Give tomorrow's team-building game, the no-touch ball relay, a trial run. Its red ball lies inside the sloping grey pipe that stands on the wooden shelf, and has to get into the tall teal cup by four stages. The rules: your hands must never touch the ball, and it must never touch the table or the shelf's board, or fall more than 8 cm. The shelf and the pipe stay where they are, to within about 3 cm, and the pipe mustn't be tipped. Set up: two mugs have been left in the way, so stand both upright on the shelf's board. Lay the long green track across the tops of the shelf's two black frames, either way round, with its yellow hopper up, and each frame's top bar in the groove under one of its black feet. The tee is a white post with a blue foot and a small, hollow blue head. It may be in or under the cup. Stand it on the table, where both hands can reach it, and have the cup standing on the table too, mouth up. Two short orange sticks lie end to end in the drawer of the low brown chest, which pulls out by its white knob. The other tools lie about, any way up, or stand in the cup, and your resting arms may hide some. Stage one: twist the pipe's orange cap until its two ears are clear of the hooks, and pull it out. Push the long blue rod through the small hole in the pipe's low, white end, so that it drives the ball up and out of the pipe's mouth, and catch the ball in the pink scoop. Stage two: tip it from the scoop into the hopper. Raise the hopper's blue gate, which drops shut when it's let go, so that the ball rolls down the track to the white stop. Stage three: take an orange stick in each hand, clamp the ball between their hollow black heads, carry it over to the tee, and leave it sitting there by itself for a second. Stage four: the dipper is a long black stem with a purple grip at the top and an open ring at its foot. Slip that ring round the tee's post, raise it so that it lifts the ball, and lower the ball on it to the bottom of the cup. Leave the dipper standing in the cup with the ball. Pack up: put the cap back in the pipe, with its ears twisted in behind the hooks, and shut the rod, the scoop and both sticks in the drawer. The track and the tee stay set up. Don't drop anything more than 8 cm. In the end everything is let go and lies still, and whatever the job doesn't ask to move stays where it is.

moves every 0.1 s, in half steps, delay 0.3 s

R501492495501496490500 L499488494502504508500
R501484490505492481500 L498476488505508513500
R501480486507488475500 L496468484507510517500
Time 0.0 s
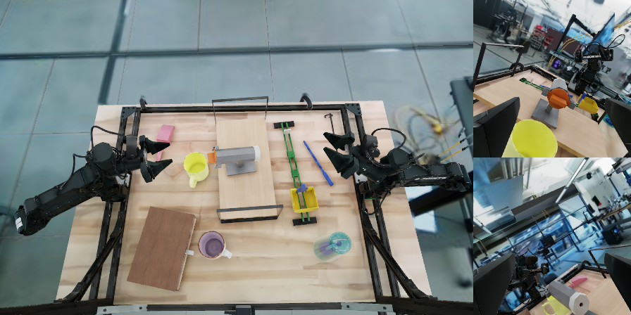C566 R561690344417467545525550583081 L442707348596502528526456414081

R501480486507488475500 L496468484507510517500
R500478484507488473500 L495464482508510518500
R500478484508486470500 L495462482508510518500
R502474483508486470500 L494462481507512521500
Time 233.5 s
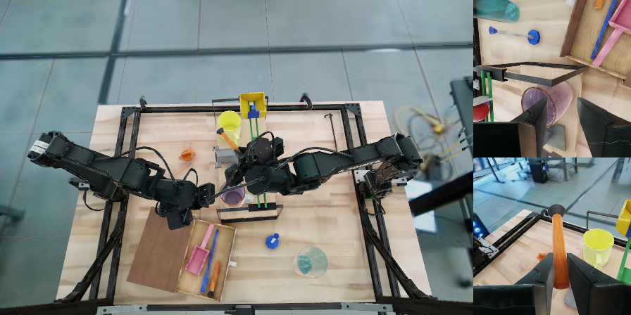C566 R496682335439539569578516560012 L470704302554584494416553492028

L503508489499504503500
L514530464493514511500
L527562430483526523500
L531588402475536533500
L528604387471542537500
L519614383466542540500
L506612390465538539500
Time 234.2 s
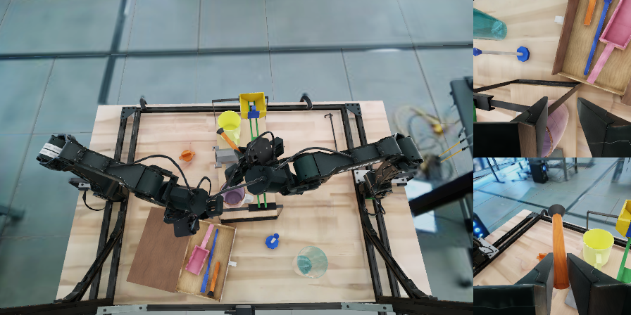C566 R496682335439539569578516560012 L474712293543589483410543498028

L499600409466532533500
L494576430471524526500
L495546459482514517500
L498518485492506507500
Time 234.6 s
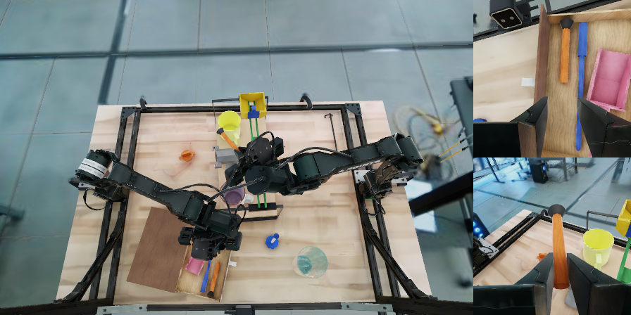C566 R496682335439539569578516560012 L477734272510588454403519516028

L500504496
hold
hold
hold
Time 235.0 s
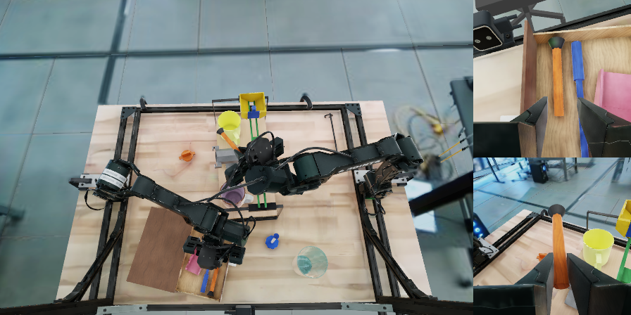C566 R496682335439539569578516560012 L476743265497583444403512523028

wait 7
L500508496
L500516488500498500500
L498522485
L500522484
L500522484
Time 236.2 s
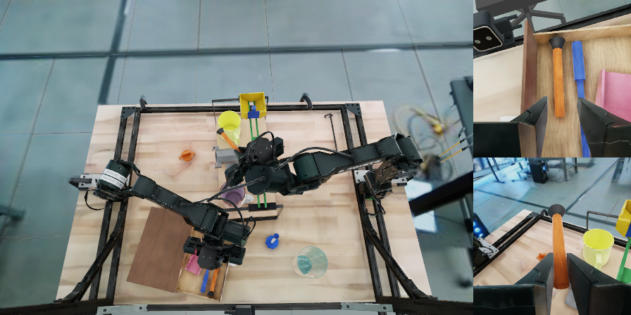C566 R496682335439539569578516560012 L476744265497583444403512523028

L500522484
L500524484
L501522486500498500500
L500512491
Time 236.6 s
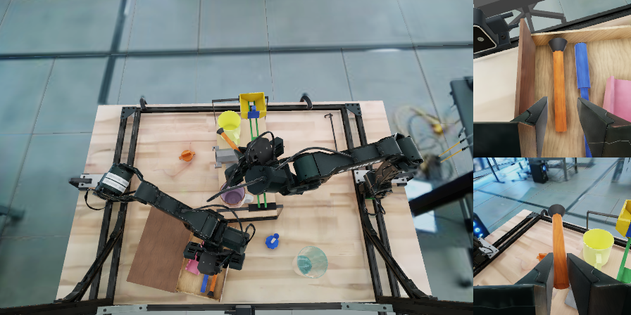C566 R496682335439539569578516560012 L476748261497583444403512522028

L500510493
L500512493
L501510495500500500472
L499504498500500500472
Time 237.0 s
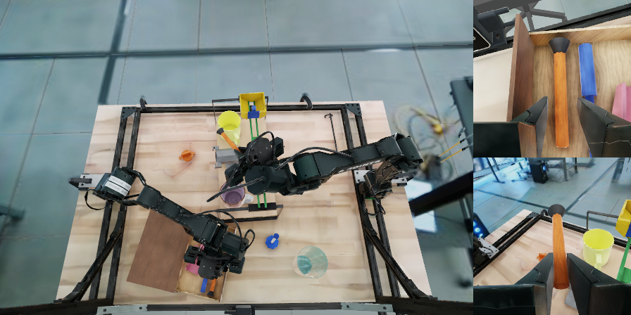C566 R496682335439539569578516560012 L476752259498583444403512521028

L500500500500500500485
L501500502500500500490
L500498500500500500490
L500498500500500500490
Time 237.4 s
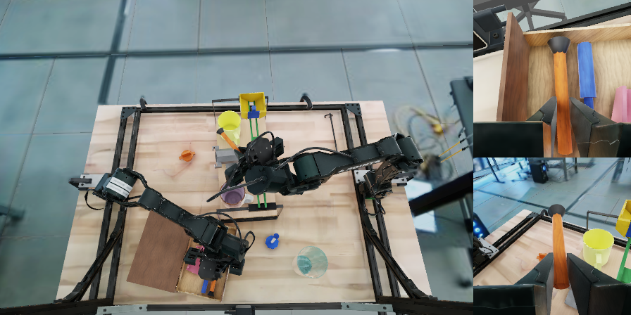C566 R496682335439539569578516560012 L476753258498583444403512521012

L500478500
L500458500
L500448500
L500450500
L501470502
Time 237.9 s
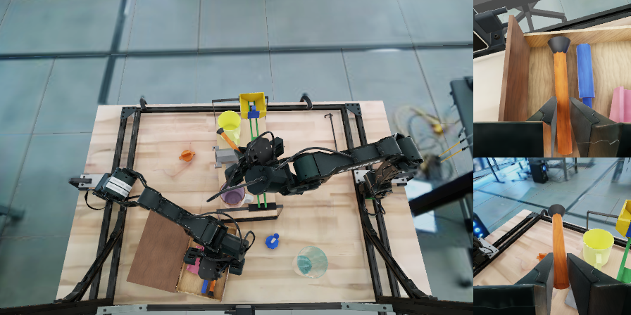C566 R496682335439539569578516560012 L476751258497583444403511521012

L503488501
hold
hold
hold
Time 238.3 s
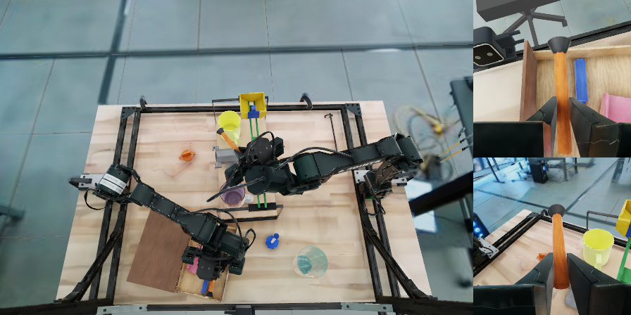C566 R496682335439539569578516560012 L476743258497583444403512521011

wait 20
R503500501499498498490
R511502503496494498490
R527504507494486494490
R542506508491480492490
R553510509488472491490
R565514504489466493490
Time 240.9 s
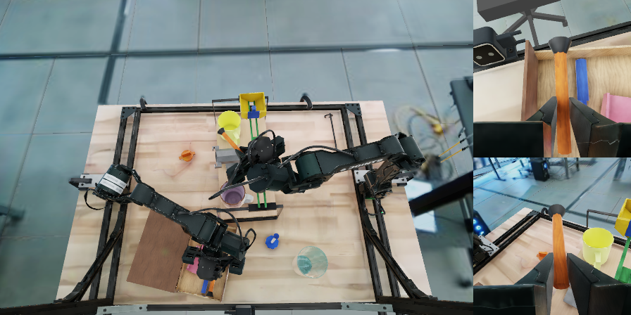C566 R498682335438541567577516562012 L476743258498583444403512521011

R575520499489462493490
R582526490490458494490
R586532481490454499490
R587538471492452502490
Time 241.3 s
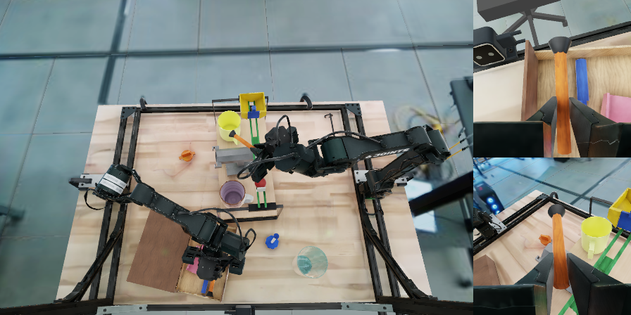C566 R510684337428549550564518575012 L476743258498583444403512521011

R584540466496452505490
R581544461498454508490
R575544457499456510490
R567544460500460512490
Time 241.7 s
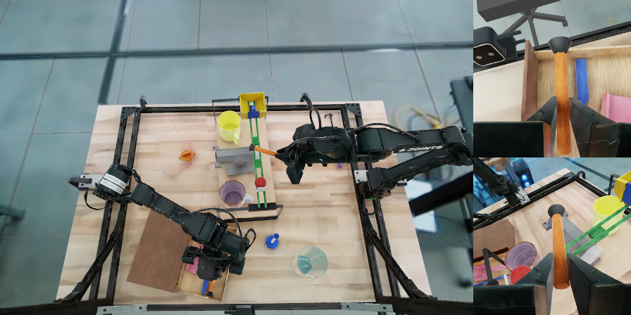C566 R528689333417551522538524589012 L476743258498583444403512521011

R556542461502464512490
R545536465502470512490
R532526475503478510490
R519516485502486503490
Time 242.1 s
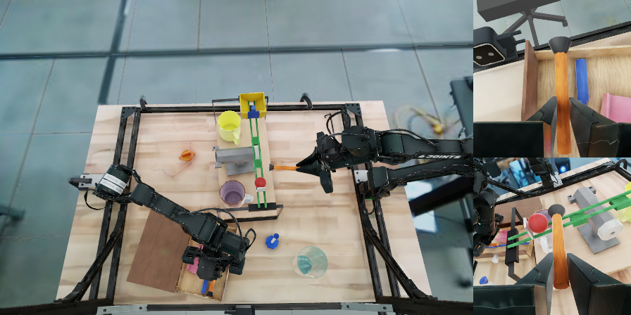C566 R543698326411545496509526596012 L476743258498583444403512521011

R507508496
R502502499
hold
hold
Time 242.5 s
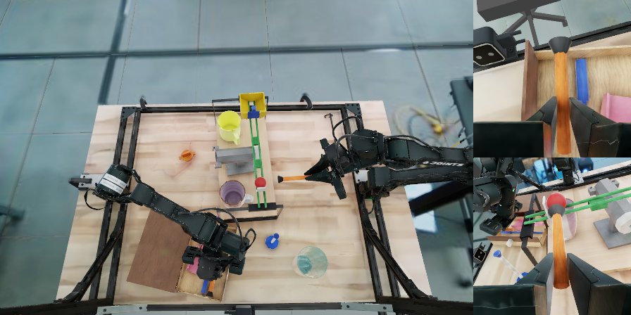C566 R549702322410540485495525597012 L476743258498583444403512521011

hold
hold
hold
hold
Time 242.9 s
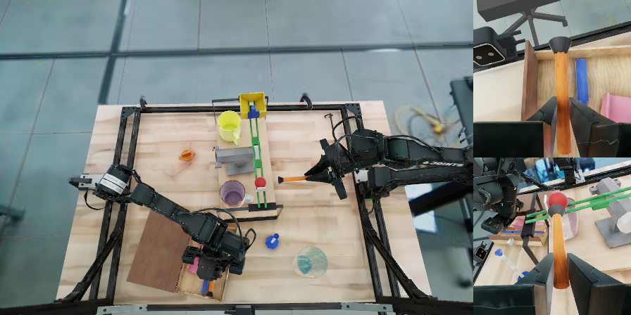C566 R549702322410541484494525597012 L476743258498583444403512521011

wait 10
R490510499
R476530498500500504490
R474538499
R486522499
R496506500
hold
hold
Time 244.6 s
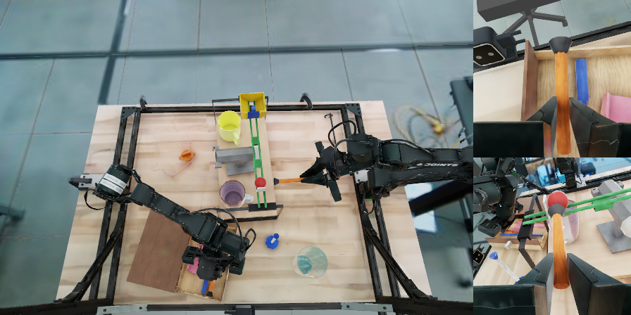C566 R546706322408537484493524597012 L476743258498583444403512521011

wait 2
L505486509501492502490
L510472513502484503490
L516454523501474506490
L519442529502468508490
